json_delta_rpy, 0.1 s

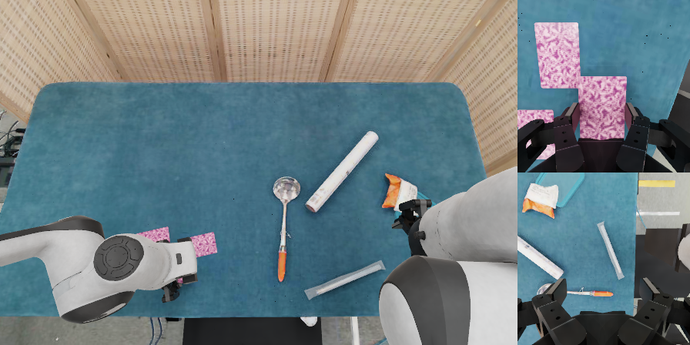R 329 -243 322, 1 -1 -100, -100 -5 -1, 85. L 291 208 47, 1 -2 -100, -96 -28 0, 53. Camera 243 -3 873, 37 2 -93, 6 -100 0

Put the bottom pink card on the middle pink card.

{"left": {"position": {"x": 9.5, "y": -5.9, "z": -0.1}, "grip": 0.52}}
